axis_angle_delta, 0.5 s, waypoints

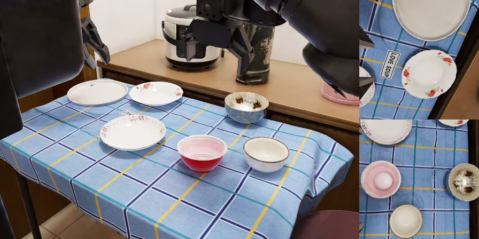R 268 -197 245, 21 11 -97, 7 -99 -9, 107. L 314 197 175, 36 -29 -89, 27 -88 40, 41. Camera -320 -497 496, 73 48 -49, 55 -83 0

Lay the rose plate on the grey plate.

right position: 0.0 0.0 0.0
left position: 4.5 -0.3 -9.2; rotation: -0.62 -0.12 0.77 34.3; gripper: 2.2
